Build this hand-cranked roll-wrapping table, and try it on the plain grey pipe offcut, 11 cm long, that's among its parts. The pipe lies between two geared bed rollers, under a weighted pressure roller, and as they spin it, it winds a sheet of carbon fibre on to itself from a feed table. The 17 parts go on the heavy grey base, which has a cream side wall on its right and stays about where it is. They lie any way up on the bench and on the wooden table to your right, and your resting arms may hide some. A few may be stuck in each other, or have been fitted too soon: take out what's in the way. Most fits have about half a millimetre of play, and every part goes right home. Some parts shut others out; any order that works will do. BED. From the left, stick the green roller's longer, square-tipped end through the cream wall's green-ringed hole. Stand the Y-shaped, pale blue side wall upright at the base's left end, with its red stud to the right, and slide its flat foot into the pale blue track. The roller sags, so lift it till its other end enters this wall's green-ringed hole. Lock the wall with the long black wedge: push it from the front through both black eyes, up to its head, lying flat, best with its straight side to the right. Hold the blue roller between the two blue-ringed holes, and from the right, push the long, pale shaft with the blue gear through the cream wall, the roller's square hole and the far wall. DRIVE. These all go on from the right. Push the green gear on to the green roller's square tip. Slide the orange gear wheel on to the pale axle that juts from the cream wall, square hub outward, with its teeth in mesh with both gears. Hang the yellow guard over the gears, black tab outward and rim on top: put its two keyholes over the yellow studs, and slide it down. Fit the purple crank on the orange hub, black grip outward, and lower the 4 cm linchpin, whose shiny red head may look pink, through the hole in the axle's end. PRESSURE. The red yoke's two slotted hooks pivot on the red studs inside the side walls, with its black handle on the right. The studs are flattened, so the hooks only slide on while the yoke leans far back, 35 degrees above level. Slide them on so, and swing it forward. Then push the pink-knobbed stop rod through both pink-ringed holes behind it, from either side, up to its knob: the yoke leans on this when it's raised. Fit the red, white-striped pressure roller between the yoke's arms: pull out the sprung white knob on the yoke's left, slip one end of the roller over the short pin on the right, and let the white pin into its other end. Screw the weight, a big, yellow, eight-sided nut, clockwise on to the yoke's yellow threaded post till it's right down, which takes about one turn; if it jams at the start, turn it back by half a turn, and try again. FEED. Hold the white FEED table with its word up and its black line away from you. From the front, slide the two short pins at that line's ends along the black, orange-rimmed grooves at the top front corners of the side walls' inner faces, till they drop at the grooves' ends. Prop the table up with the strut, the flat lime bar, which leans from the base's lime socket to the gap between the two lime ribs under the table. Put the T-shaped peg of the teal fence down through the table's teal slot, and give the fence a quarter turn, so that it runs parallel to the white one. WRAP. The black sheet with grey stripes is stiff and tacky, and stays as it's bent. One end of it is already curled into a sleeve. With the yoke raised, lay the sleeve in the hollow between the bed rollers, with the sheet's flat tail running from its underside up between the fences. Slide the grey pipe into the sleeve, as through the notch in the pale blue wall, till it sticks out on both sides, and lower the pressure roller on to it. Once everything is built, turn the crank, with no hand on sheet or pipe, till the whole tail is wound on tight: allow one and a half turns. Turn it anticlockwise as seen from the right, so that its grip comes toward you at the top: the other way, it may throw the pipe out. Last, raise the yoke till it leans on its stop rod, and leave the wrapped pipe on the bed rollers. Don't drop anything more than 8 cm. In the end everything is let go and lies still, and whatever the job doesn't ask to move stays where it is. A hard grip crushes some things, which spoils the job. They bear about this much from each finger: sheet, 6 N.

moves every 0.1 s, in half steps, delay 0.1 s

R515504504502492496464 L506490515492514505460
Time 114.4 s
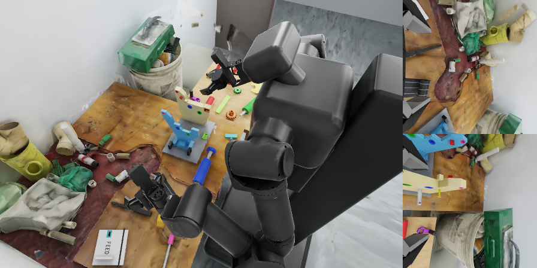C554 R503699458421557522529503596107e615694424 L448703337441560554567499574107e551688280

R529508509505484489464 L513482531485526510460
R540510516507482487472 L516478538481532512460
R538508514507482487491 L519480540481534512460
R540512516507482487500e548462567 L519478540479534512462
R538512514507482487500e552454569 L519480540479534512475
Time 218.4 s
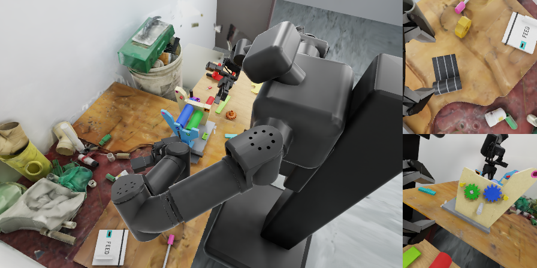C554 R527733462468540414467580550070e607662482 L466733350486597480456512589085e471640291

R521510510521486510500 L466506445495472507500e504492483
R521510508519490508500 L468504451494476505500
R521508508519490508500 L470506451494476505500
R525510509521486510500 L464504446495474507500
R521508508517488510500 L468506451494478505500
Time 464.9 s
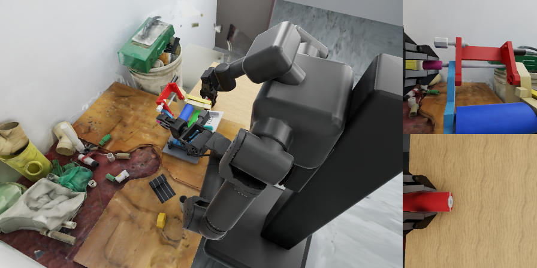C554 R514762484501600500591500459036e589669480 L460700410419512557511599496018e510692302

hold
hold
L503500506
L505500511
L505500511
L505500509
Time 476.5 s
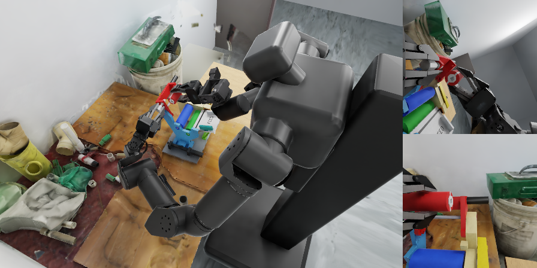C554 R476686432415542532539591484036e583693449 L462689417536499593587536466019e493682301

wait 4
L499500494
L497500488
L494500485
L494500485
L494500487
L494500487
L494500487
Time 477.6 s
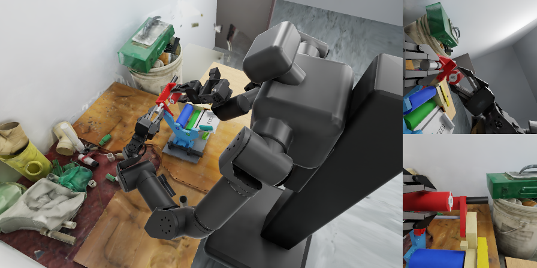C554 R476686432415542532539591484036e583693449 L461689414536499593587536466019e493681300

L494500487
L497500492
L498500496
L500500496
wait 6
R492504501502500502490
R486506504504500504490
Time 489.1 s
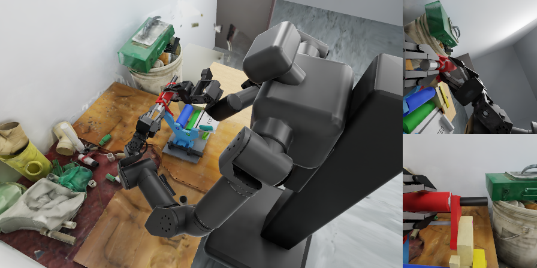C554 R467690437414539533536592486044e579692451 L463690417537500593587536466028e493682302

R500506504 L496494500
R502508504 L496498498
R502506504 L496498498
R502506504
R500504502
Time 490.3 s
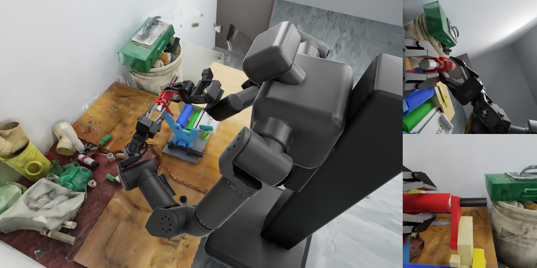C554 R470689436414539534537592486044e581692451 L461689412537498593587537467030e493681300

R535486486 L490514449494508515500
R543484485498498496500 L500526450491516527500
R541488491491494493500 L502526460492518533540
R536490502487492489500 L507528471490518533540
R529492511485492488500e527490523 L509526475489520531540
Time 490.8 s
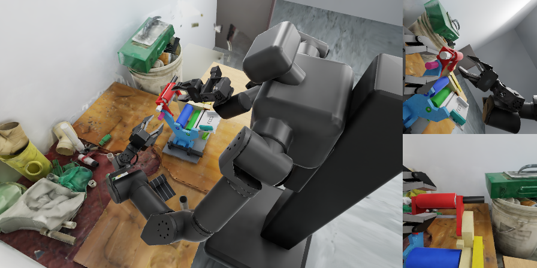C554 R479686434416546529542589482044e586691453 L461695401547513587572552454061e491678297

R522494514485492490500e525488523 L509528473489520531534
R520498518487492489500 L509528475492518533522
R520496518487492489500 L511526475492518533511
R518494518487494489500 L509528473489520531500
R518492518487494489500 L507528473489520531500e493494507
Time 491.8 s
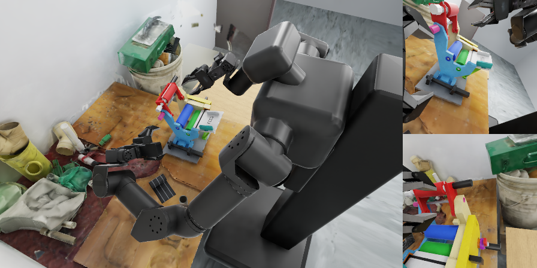C554 R489687441427568501564569467044e596680469 L466709387553557563514568428094e486674299

R516498520487494489500 L501524472490520533500
R518500520487492489500 L499522472492520533500
R519500522487494491500 L497524470492520533500
R519504522487494491500 L495524470491518531500
R519506522487494489500 L493522471491518531500
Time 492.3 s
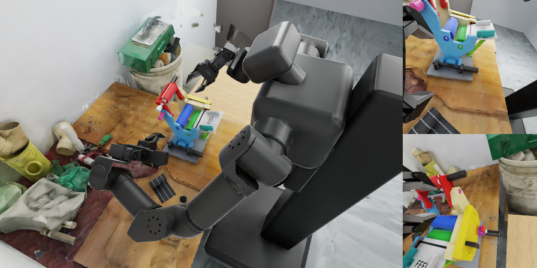C554 R494689445435574485573557463044e603675473 L466716380543576549481560423094e485672298

R519508524487494487500 L493524471490520533500
R519510522487494487500 L493524471490520533500
R517514522487494489500 L492524469492520533500
R518514520487494489500e519488504 L490524467491520531500
R520516520487494487500e515490504 L491524471491518531500
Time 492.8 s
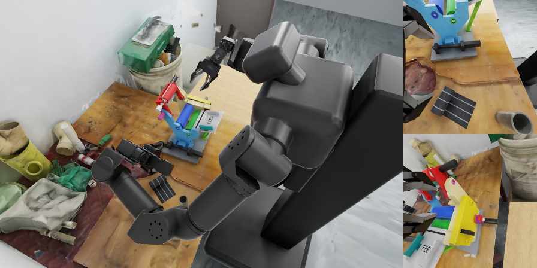C554 R499692449444578471581543461044e608674473 L464723372526590535451543424094e486672296

R519514522487494487500 L489524471492518533500
R518516520485494488500 L491524473493520531500e508500479
R518516520485494490500 L491522475493520531500e507496477
R516514518487494489500 L488520469489518531500
R514512515489494491500 L496516478493516525500
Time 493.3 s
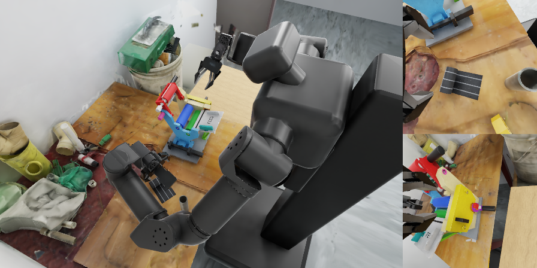C554 R504696453456579457588529462044e610673473 L460730364503597524429520432094e488673292

R509508511491496493500 L496514484496512519500
R505504508496498496500e495510492 L499506494499506510500e498484478
R505502506498498496500e495510492 L499506494499506508500e491474473
R504502504496498496500 L492506485495508513500
R505502506496496496500 L497506490495506511500
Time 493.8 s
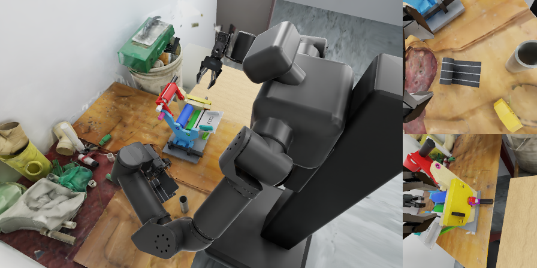C554 R506697455461578452590523463044e610674472 L459732361494597522423509437094e490672288

R504504504496496498500 L499508490497506510500
R503504506496498498500 L497508490497506510500e493476475
R505504506496498496500 L499506490497506510500e487466471
R504502504496498496500 L495504489495506511500
L500502496
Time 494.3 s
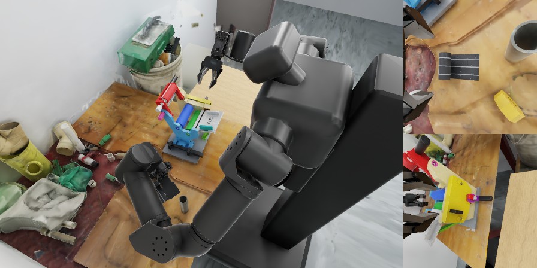C554 R508699456464578448591518464044e610674472 L459734359487597520420501441094e490669284

hold
hold
hold
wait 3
L497524506498500500489
L493544511498500500489
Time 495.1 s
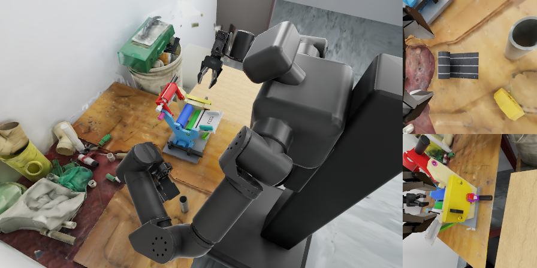C554 R508698456464577448592518464044e610674472 L458736359485597519419499441092e489669284

L499544512500500498492
L501536508e490490503
L501532508e486484500
L496526498
L496520500
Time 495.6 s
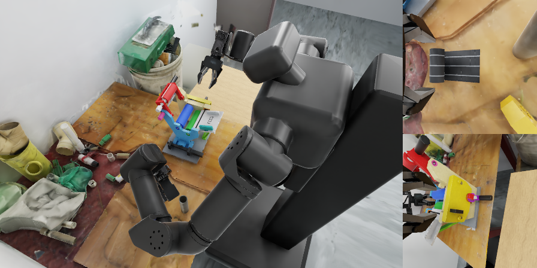C554 R508698456464577448592518464044e610674472 L457745361486597519419500441084e488669286

L496516502
L501510506
L500510504
L500512504e492492503
L500512504e490490503
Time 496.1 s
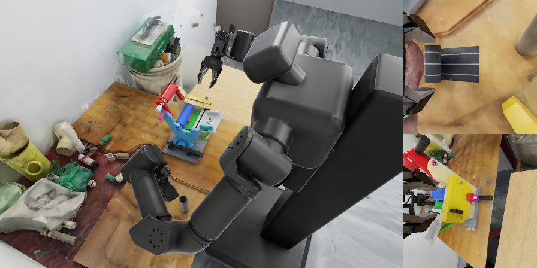C554 R508698456464577448592518464044e610674472 L457748362486597519419500441084e488670287

L498512500
L498510500
L500506502
L500502504
hold
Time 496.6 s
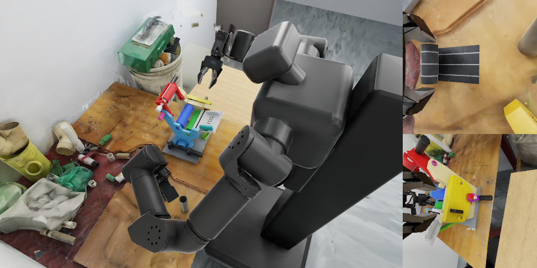C554 R508698456464577448592518464044e610674472 L456749362486597519419500441084e487669287

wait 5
L500500500500500500495
L500500500500500500495
L500500500500500500495
L500500500500500500495
L500500500500500500495
L500500500500500500495
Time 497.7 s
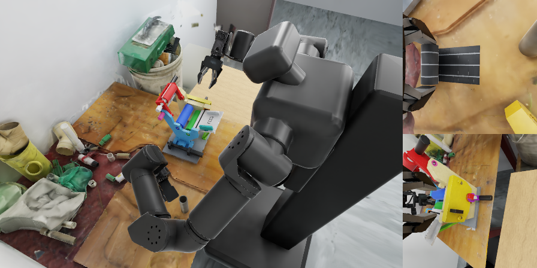C554 R508698456464577448592518464044e610674472 L456749362486597519419500441076e487669288

L500500500500500500495
L500500500500500500495
L500500500500500500495
hold
hold
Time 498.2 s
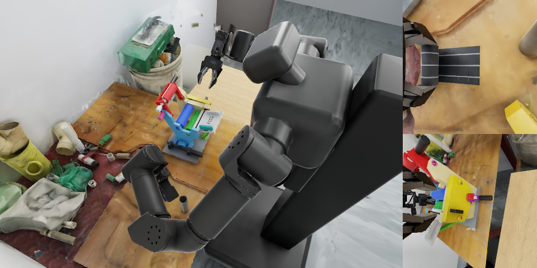C554 R508698456464577448592518464044e610674472 L456749362486597519419500441070e487669287

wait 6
L500478500
L500456500
L494442501
L494442499
L496464498
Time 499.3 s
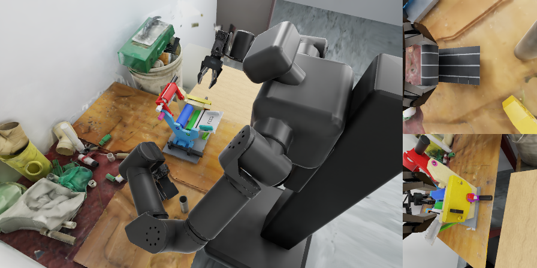C554 R508698456464577448592518464044e610674472 L457740362487597519419501441070e486667287

L496486498e493486495
L500498496e496490496
hold
hold
hold
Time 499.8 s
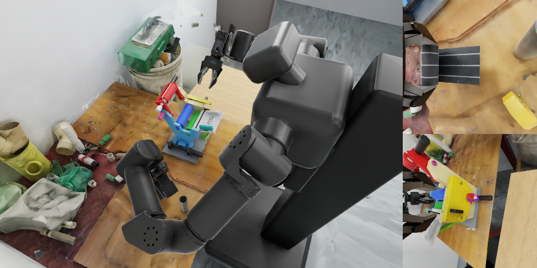C554 R508698456464577448592518464044e610674472 L456738362486597519419500441070e484665288

L515466525496494498500
L528432553496490496500
L533418575499490494500
L532420567495490494500
L532420567495490494500
L534418569498490496500
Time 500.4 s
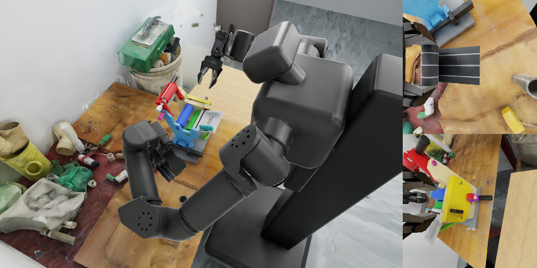C554 R508698456464577448592518464044e610674472 L465719377490599513426501432070e479663297

L536418568496490496500
L538420570495492494500e462458557
L536438566497490494500e466454554
L529456559496490498500
L533466557496490496500
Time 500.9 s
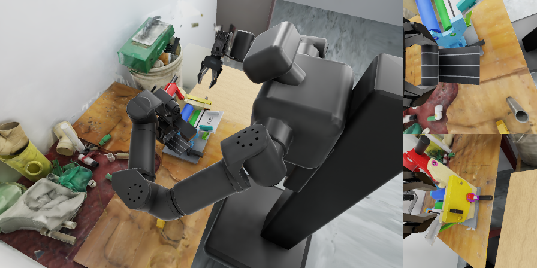C554 R508698456464577448592518464044e610674472 L473702393493599508434501425070e472657311

L535480560495486494500e486478558
L533496563495484492500e488474558
L535502562495484494500
L535512562495484494500
L535522560495484492500e502490558
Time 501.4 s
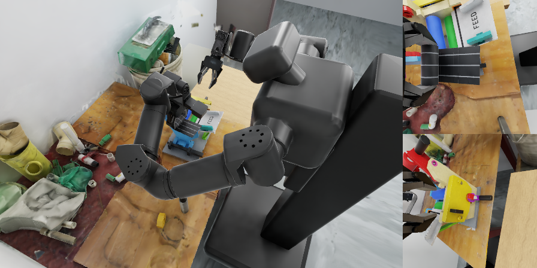C554 R508698456464577448592518464044e610674472 L482700409498600504446502416070e470654325

L534528553495484492500e500482552
L518516532496490498500
L517514526496492498500
L515514528498490496500
L517516526498492496500e497472528
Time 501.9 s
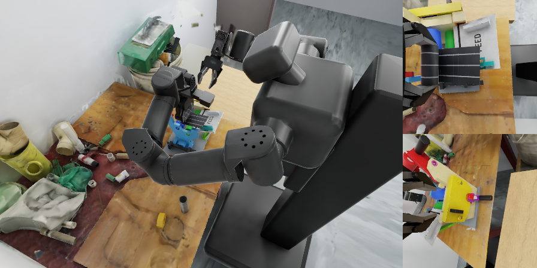C554 R508698456464577448592518464044e610674472 L488705419502600501456502410070e471652335

L512514521498492496500e493464523
L504506516496494502500
L508506513
L507506511500498498500
L505506509e495478513
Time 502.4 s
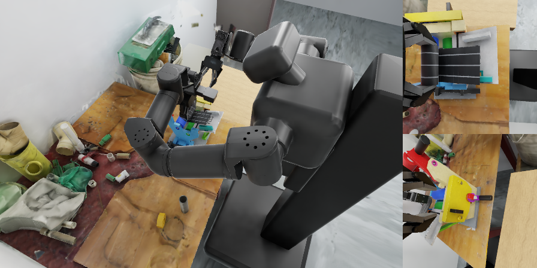C554 R508698456464577448592518464044e610674472 L491707423504600500460502408070e471649340

L505506511498496498500e496472515
L501504510
L505506509500496500500
L503504506
Le498492504
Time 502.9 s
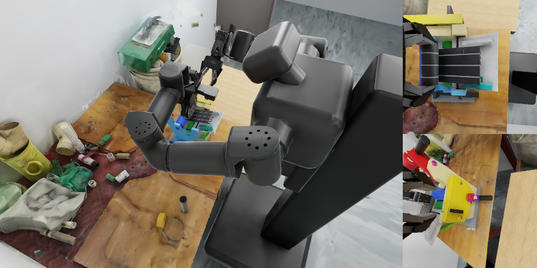C554 R508698456464577448592518464044e610674472 L492708425505600500463502407070e471646342

hold
hold
hold
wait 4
L500512500
L500524500498500498500
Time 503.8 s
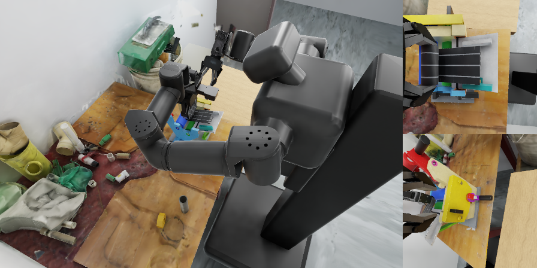C554 R508698456464577448592518464044e610674472 L492709425505600500463502407070e471646343

L502518500
L502516500
L500518500
L500522498498500498500
L500512500
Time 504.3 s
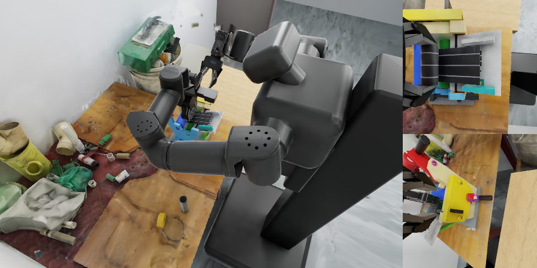C554 R508698456464577448592518464044e610674472 L492714425506600499463501407070e472647344

L502510500e498494504
L502512500e498494502
L498512498
L498508498
L500508500
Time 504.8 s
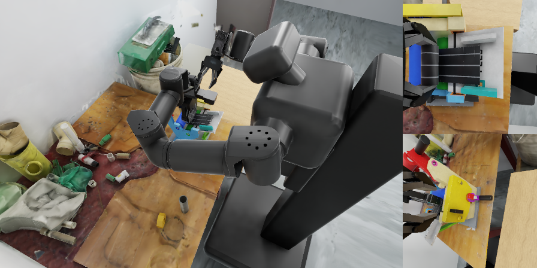C554 R508698456464577448592518464044e610674472 L492716425506600498463501407070e472647344

L502510500
L502508498
L500504498
hold
hold
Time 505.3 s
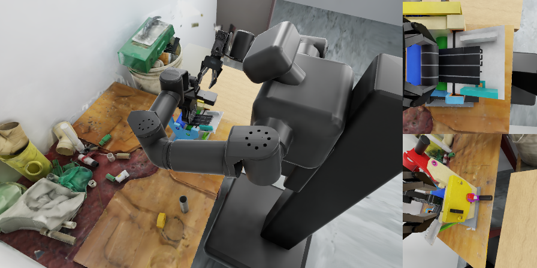C554 R508698456464577448592518464044e610674472 L492717425506600498463501407070e472647345

L500502500500500500509
L500502500500500500509
L500502500500500500507
hold
hold
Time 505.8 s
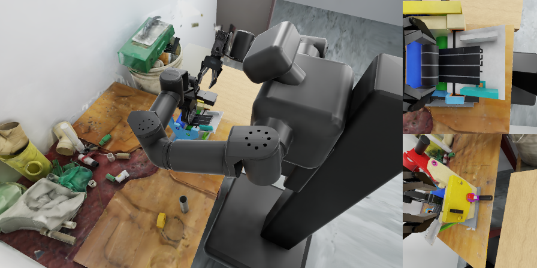C554 R508698456464577448592518464044e609674472 L492717425506600498463501407079e472647344

hold
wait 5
R497504494504502500480 L498470500
R495506489508502497480 L496440500
R494504485506502497486 L494436505
R492504487508502497500 L485452477505500508500
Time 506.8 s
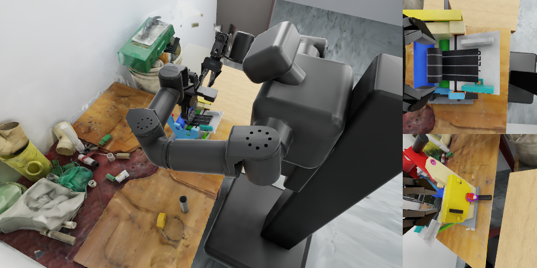C554 R507699455464579451591518463025e609674473 L492709426507600498463501407079e471644342

R492506485509502495500 L480462450510500513500
R494504487508502497500 L481470452508500513500
R495502489506502497500 L484484449508500513500
R495504491506502497500 L481496438510500517500
R495504489506500497500 L480502426512500517500e486484411
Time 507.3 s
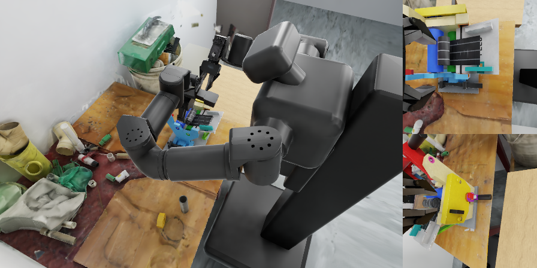C554 R505701452466583457591517462025e606673474 L487704413493600506463503407079e467641329

R497504492e494486515 L490500449507500511500e493484440
R495502492506502497500e492484517 L488500447506500513500
R495504492508504497500 L487502437510500517500
R494504485508502497500 L487504423510500517500
R497504490 L496504446505500509500
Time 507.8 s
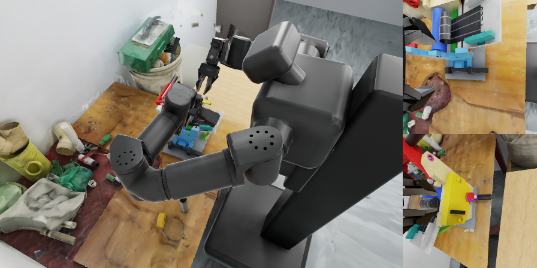C554 R504702450467586462590517461025e603671477 L483704398479597515462506408079e466639310

R497502490504500498500 L500508448505500511500
R495504492506502497500e486484516 L499508438508500517500
R494504487508502497500e480480520 L505514423508500517500
R497502492506500497500 L506510447505500511500
R497502490506500499500 L512514446503500510500
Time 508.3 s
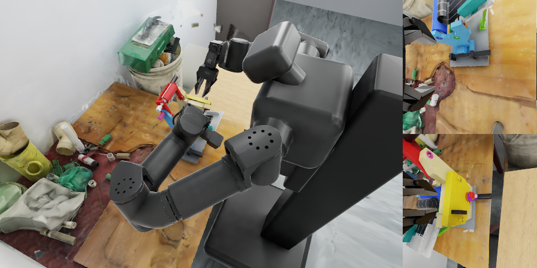C554 R503703447469589466590517460025e598669479 L482706384466592521460507408079e471640293

R495504492508502497500 L511514436506498517500
R494504487506502497500 L519520421504498518500
R495502491e483484514 L518516446501500510500
R497504488504500498500e482480516 L520518447501498510500
R495504494510502497500 L519518439506498515500
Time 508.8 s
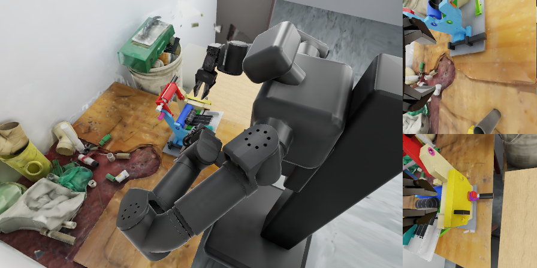C554 R502704445470591471590517459025e594668481 L484709371451583527459505409079e479643279

R494504487508502497500 L532526424504498514500e562518427
R497502488 L524518447501498510500
R497502490504500498500e477484511 L526522447501498508500
R497504490506502495500e469480513 L523520439504498516500
R495502491508502497500 L530528424502498516500
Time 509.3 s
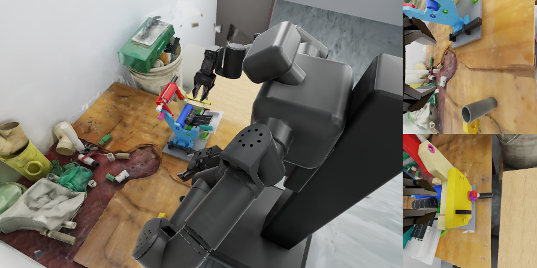C554 R501706443472593476589516458025e588666483 L488713357439573530459504409079e490645266

R495502492 L524522447501498508500
R497502488504500498500 L522522445499498508500
R495504491506502497500e467484508 L519518439504498518500
R492504487508502497500e463480508 L526528427502496516500
R495500494506500497500 L522524445499498508500
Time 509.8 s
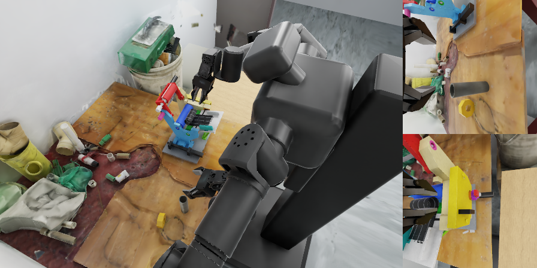C554 R499707441473595481589516457025e581663484 L493717343429562533459502409079e500644258

R497502492504500498500 L517520454499498508500
R497504494 L512512460501498510500
R497504492504500500500 L516516460501500508500
R498502496e482486504 L511510469501500508500
R500502496502500498500e485486506 L509510473499498506500
